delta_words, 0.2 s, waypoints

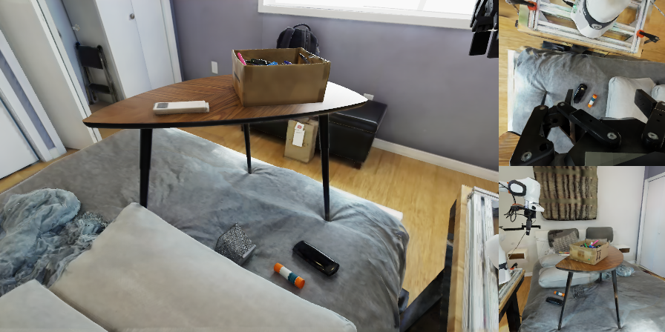R 388 85 423, 12 97 -21, -43 -14 -89, 85. Camera 259, 1 59 80, 100 -1 0

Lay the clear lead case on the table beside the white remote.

R left 14 away 17 tipaway 1 cw 3 tipright 1 close 1
